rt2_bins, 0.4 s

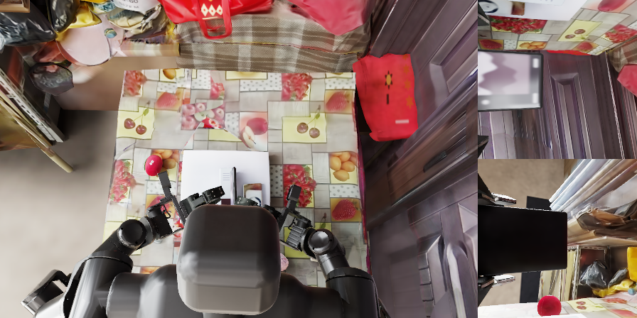R 288 5 191, 35 92 15, 6 14 -99, 75. L 316 38 198, 51 -86 -8, -6 -13 99, 104. Camera 24 -21 1380, 32 2 -95, 7 -100 0

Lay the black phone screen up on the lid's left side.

0 128 128 128 128 128 128 174 134 119 127 129 128 129 8
